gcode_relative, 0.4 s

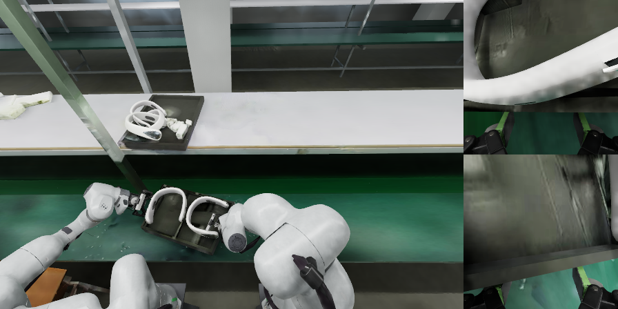R 332 -20 66, 50 16 -85, 83 -38 42, 79. L 444 414 72, 13 -62 -77, -93 19 -31, 78. Camera -46 -66 1078, 66 2 -75, 1 -100 -2

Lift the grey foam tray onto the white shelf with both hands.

T1 G91 G1 X-3.9 Y-2.5 Z3.3 A-0.2 B0.7 C0.4 S78.4
T2 G91 G1 X5.9 Y10.8 Z2.4 A0.4 B-0.7 C0.6 S79.0
